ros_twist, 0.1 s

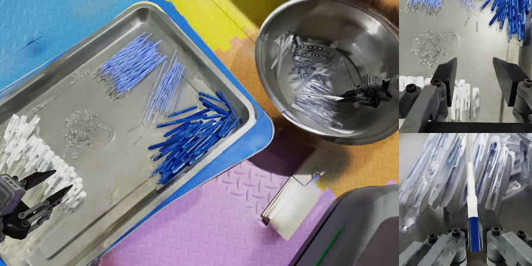R 197 -460 -276, 54 32 -78, 51 -86 0, 11. L 549 226 154, 0 -68 -73, -100 0 -1, 39. Camera 324 125 734, 15 -20 -97, -78 -63 1

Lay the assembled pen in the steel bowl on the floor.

right_twist: {linear: {x: 0.008, y: 0.005, z: -0.008}, angular: {x: 0.01, y: -0.02, z: -0.01}}
right_gripper: {position: 0.000}
left_twist: {linear: {x: 0.000, y: 0.000, z: 0.000}, angular: {x: 0.00, y: 0.00, z: 0.00}}
left_gripper: {position: 0.040}
